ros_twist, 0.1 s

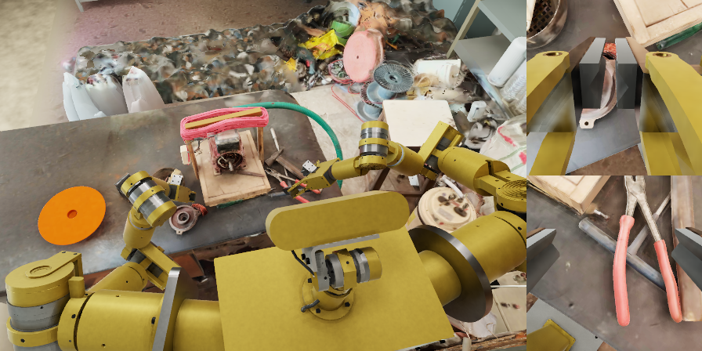R 409 -103 114, 44 33 -83, 60 -80 0, 82. L 405 246 136, 39 -14 -91, -34 -94 0, 7. Camera -148 111 1075, 53 -10 -84, -19 -98 0

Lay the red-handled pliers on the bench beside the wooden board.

right_twist: {linear: {x: -0.018, y: 0.011, z: -0.034}, angular: {x: 0.05, y: -0.05, z: 0.04}}
right_gripper: {position: 0.039}
left_twist: {linear: {x: 0.000, y: 0.000, z: 0.000}, angular: {x: 0.00, y: 0.00, z: 0.00}}
left_gripper: {position: 0.009}
